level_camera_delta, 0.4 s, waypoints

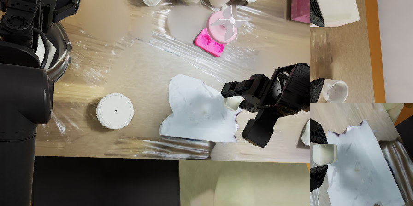R 447 804 88, 0 100 0, -87 0 50, 41. L -31 684 322, 12 59 80, 99 -1 -14, 95. Camera 851, 28 96 9, 96 -28 0

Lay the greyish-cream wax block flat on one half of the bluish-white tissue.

R479500484500477500486
